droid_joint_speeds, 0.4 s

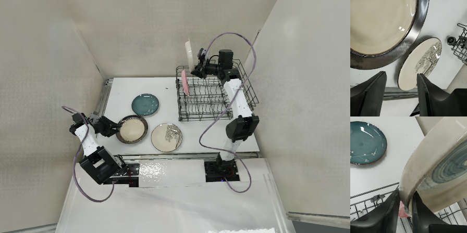R joints 7 103 114 -35 -52 -36, 460 -128 377, 46 85 -24, 88 -39 28, 13. L joints 39 66 51 -60 41 -15, 217 326 155, 56 -40 -73, 53 -50 68, 36. Camera -182 2 952, 51 -3 -86, -3 -100 2

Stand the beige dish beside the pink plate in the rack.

[-0.20, 0.28, 0.13, 0.10, -0.23, 0.51, 1.00, 0.50, 0.20, -0.29, 0.04, 0.24, 0.52, 0.56]
